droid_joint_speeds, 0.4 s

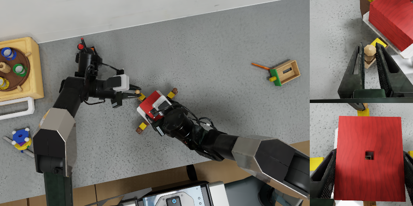R joints 49 113 -54 -23 -16 7, 341 -11 105, 65 40 -64, 53 -85 0, 72. L joints -19 140 -114 42 -56 72, 412 45 100, -13 -85 -50, -99 15 0, 14. Camera 199 27 902, 20 -4 -98, -20 -98 0

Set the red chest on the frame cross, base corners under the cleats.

[0.21, 0.11, -0.27, 0.33, -0.64, 0.59, 0.19, 0.00, 0.00, 0.00, 0.00, 0.00, 0.00, 1.00]
